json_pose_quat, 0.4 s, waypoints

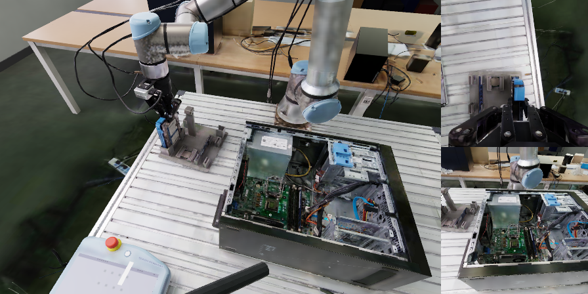R 290 -461 151, 0 -1 -100, -14 -99 1, 27. Camera 830 -130 674, -64 -16 -75, -24 97 0
{"arm": {"position": [0.290, -0.461, 0.151], "rotation": [0.005, 0.997, -0.072, -0.001], "gripper": 0.027}}

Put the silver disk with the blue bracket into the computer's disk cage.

{"arm": {"position": [0.292, -0.455, 0.298], "rotation": [-0.001, 0.997, -0.074, 0.001], "gripper": 0.000}}
